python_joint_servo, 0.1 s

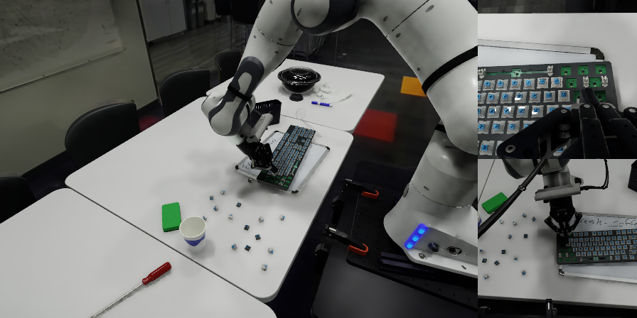R joints -10 52 -1 -99 -17 108 -1, 431 -144 67, -69 -15 -71, -8 99 -13, 2. Camera 154 567 689, 41 -68 -60, -87 -50 -2
arm.servo_j([-0.177, 0.907, -0.010, -1.728, -0.301, 1.888, -0.019])
arm.gripper.move(0.002)

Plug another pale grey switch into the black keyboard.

arm.servo_j([-0.180, 0.923, -0.009, -1.718, -0.302, 1.897, -0.024])
arm.gripper.move(0.000)
